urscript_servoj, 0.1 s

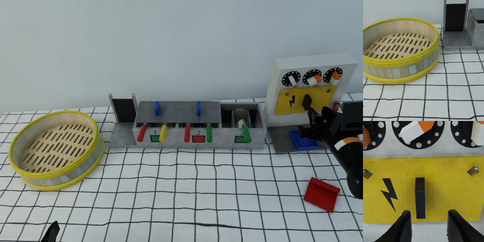R joints 0 112 -39 -2 -60 2, 470 -291 115, 99 3 -15, 3 -100 1, 28. L joints 2 -1 0 -6 19 6, 178 292 165, 96 -2 -27, -3 -100 -2, 100. Camera 5 20 564, 71 3 -70, -1 -100 -5
servoj([-0.0025, 1.9510, -0.6741, -0.0310, -1.0476, 0.0271]) # right
rq_move(184) # right
servoj([0.0298, -0.0157, -0.0069, -0.0987, 0.3389, 0.1076]) # left
rq_move(0) # left

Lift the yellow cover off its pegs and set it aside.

servoj([0.0001, 1.9572, -0.6698, -0.0399, -1.0504, 0.0277]) # right
rq_move(182) # right
